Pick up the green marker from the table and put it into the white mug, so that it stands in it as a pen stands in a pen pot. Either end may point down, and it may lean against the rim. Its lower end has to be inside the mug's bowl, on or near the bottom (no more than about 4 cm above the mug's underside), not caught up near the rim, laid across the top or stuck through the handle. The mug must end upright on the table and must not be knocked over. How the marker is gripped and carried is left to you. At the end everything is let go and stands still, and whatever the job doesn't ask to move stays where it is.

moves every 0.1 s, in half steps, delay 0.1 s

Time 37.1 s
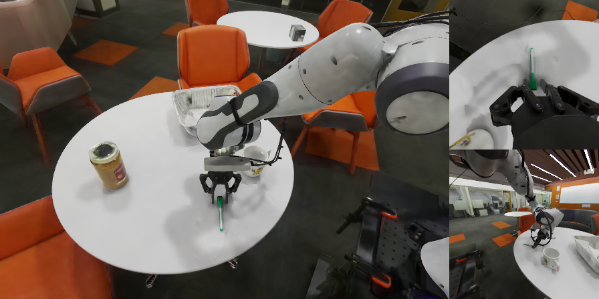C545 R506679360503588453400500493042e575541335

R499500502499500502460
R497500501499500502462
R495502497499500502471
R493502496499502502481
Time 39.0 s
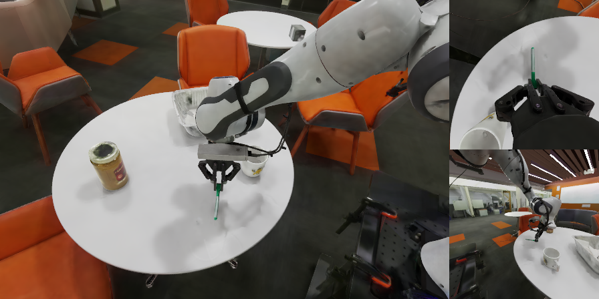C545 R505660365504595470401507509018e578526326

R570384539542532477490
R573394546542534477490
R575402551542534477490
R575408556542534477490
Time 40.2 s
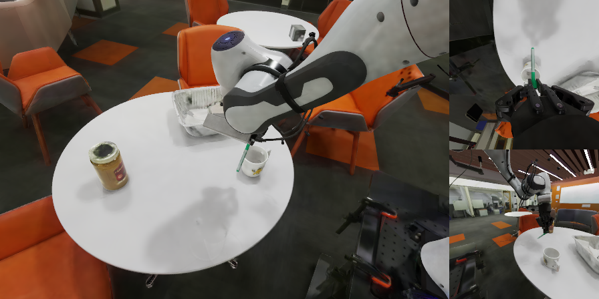C545 R528630389531593522421512561018e584510305

R551470545531524480490
R544476541530522482490
R538476539530522482490
R534474538529522484490
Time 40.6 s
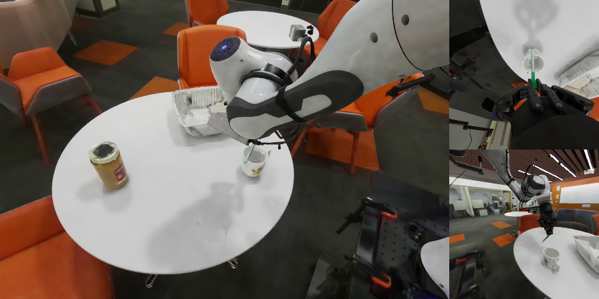C545 R535630395540587530429508570018e582512301

R527474535524518485490
R520474531522516484490
R519474528521514486490
R517472527521514486490
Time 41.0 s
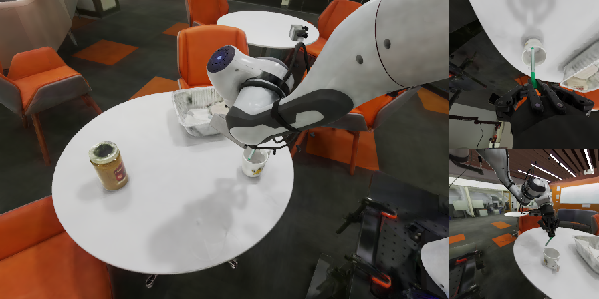C545 R538631398546582534435505576018e579516299

R518472526521514486490
R518472526521514486490
R515472524520512488490
R510470519515510490490
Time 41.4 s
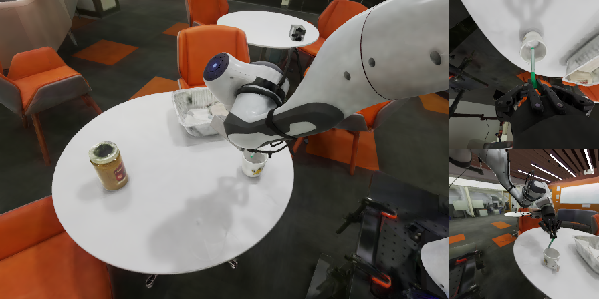C545 R540631400550579536439502579018e577519298

R506470514512506490490
R503468511509504491490
R502466508508504493490
R502466508507504495490
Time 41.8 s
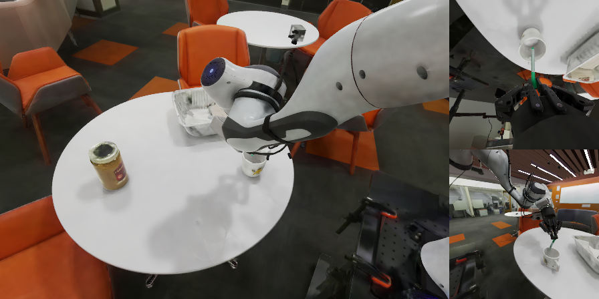C545 R540631401553576538441501580018e576521298

R502472505505504496490
R503482504
R502492501
hold
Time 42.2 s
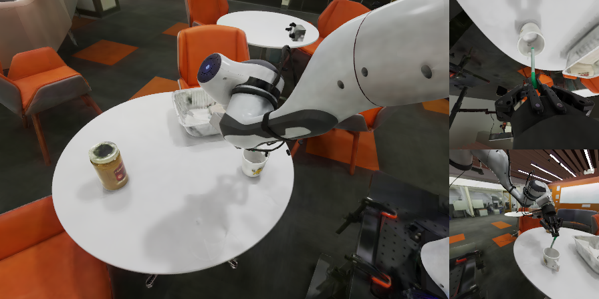C545 R540627402555574539442500581018e576521297

hold
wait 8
R504532502
R507562504
R508568506
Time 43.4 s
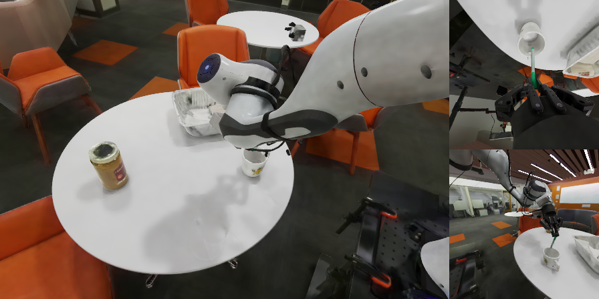C545 R541629401555574538442501582018e575523298

R504582509
R498580508
R491576504
R486568504501500507490
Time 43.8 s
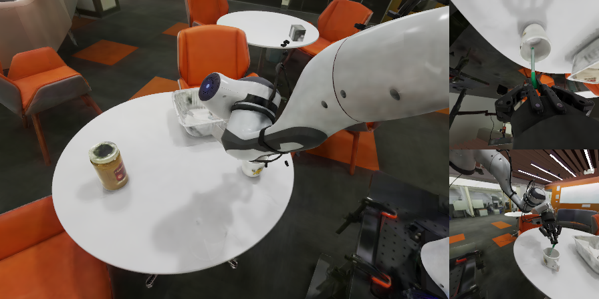C545 R543638402557573539442502581018e573527299

R484556505501500507490
R483540507501500507490
R483534507498500508490
R483530507498500508490
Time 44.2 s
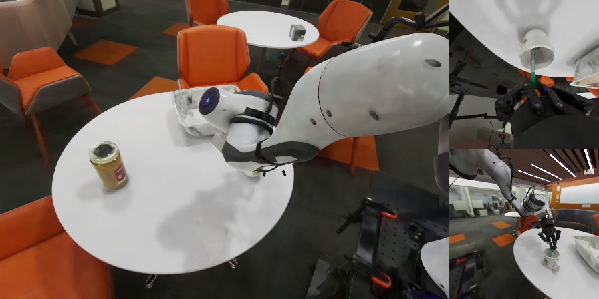C545 R543645401557572540441501581018e571531299

R484530505498502508490
R486532506498502508490
R486532506498502508490
R486534506499500506490
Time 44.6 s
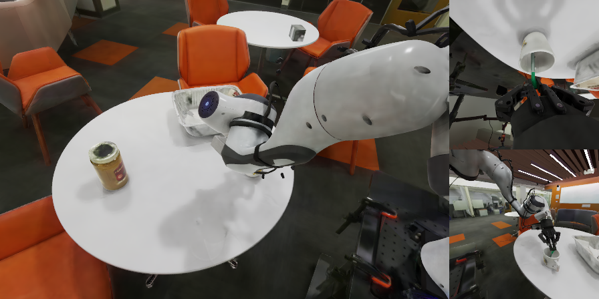C545 R543648401557572540441501581018e570532299

R486528506499500506490
R486522506499500506490
R486516506498502508490
R486514506498502508490
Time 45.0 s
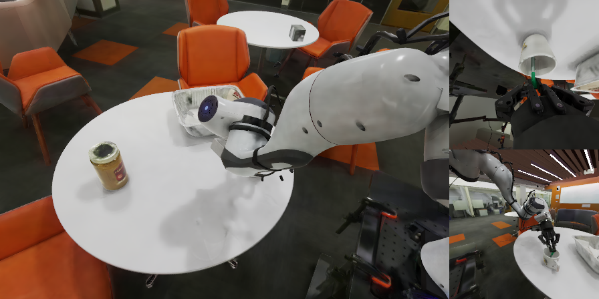C545 R542650401557572540441502581018e570534300

R490510506499502506490
R494506503
R497504501
hold
